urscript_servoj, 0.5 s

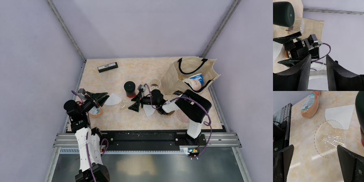R joints 46 108 38 64 -36 23, 227 86 99, 14 99 -10, 87 -17 -46, 86. L joints 26 28 19 3 63 -87, 219 229 244, 81 -58 -5, 7 0 100, 29. Camera -106 20 854, 50 3 -87, 1 -100 -3
servoj([0.7958, 1.8796, 0.6550, 1.1115, -0.6272, 0.3972]) # right
rq_move(3) # right
servoj([0.4600, 0.4816, 0.3374, 0.0525, 1.0909, -1.5143]) # left
rq_move(170) # left

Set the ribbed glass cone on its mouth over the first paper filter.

servoj([0.8116, 1.9125, 0.6887, 1.1365, -0.6161, 0.4105]) # right
rq_move(137) # right
rq_move(168) # left
